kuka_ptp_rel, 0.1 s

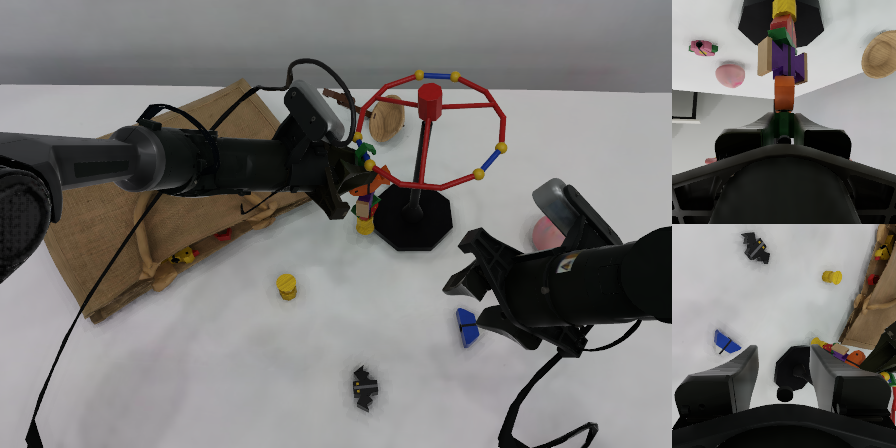R joints 20 78 -40 26 32 42, 241 -116 195, 30 44 -85, 48 70 53, 41. L joints -22 124 -74 80 -38 -50, 435 -7 157, 37 -79 -48, 90 43 -1, 18. Camera 4 1 698, 54 4 -84, 3 -100 -2

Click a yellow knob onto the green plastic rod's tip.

R: GRIP(43.0)
L: PTP_REL {A1 0.03, A2 0.55, A3 -0.40, A4 0.17, A5 -0.24, A6 0.29}
L: GRIP(0.6)
